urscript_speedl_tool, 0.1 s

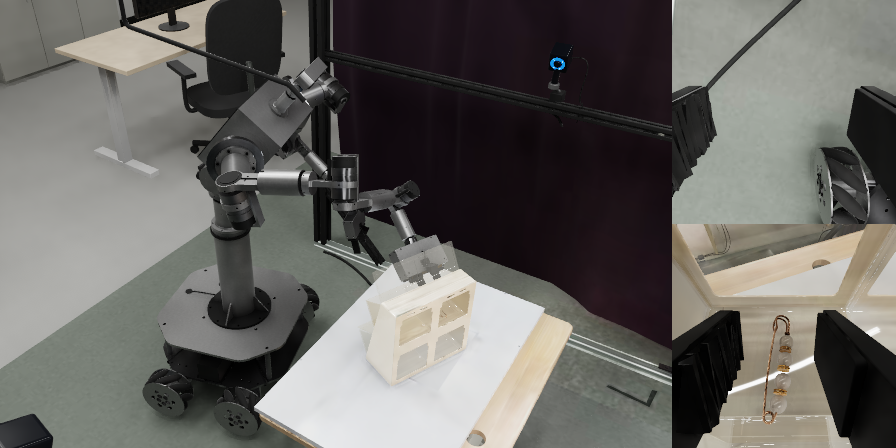R 277 1149 1322, 41 63 -66, -85 0 -52, 39. L 102 1620 2207, 20 98 -7, -32 0 -95, 72. Base. Camera 1326, 0 56 83, 100 0 0

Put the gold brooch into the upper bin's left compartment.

speedl(in_tool([0.006, 0.004, -0.034, 0.00, 0.00, 0.00]), a=5) # right
rq_move(116) # right
speedl(in_tool([0.000, 0.000, 0.000, 0.00, 0.00, 0.00]), a=5) # left
rq_move(0) # left
set_base([0.000, 0.000, 0.00])
